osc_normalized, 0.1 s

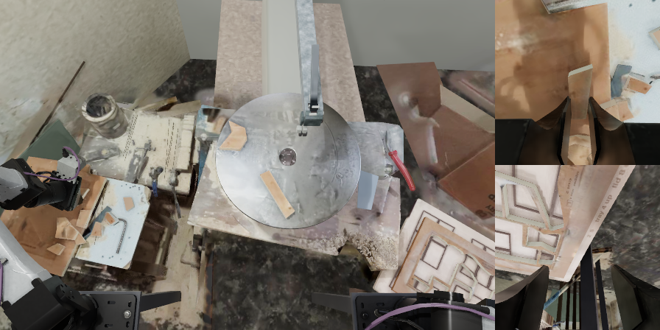R -39 -600 -251, 0 -3 -100, -97 23 -1, 70. L 297 512 -290, 37 -20 -91, -41 -91 3, 19. Camera 55 1 738, 32 0 -95, 1 -100 0

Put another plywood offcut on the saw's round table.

[0.000, 0.000, 0.000, 0.000, 0.000, 0.000, -0.62, -0.026, -0.083, 0.143, 0.014, -0.015, -0.012, 0.91]
